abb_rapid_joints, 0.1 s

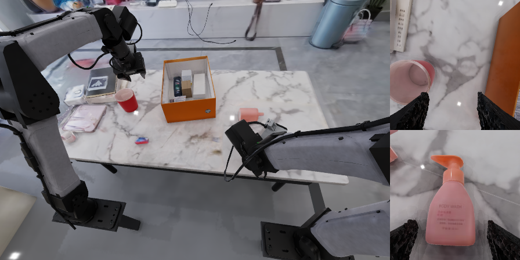R joints 40 88 31 -14 41 64, 269 -233 21, 60 -37 -71, -52 -85 0, 76. L joints -10 117 109 -64 -10 -29, 466 260 155, 33 12 -94, 34 -94 1, 54. Camera -41 -76 552, 56 15 -81, 14 -99 -8
T_ROB_R: MoveAbsJ [40.3,88.5,31.0,-14.4,41.4,64.3], vmax, fine, tool0;
T_ROB_R: g_MoveTo 76.1;
T_ROB_L: MoveAbsJ [-9.9,117.3,109.4,-63.7,-9.6,-28.8], vmax, fine, tool0;
T_ROB_L: g_MoveTo 54.0;

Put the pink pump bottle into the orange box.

T_ROB_R: MoveAbsJ [40.2,88.7,30.9,-14.0,41.5,64.6], vmax, fine, tool0;
T_ROB_R: g_MoveTo 74.9;
T_ROB_L: g_MoveTo 54.3;
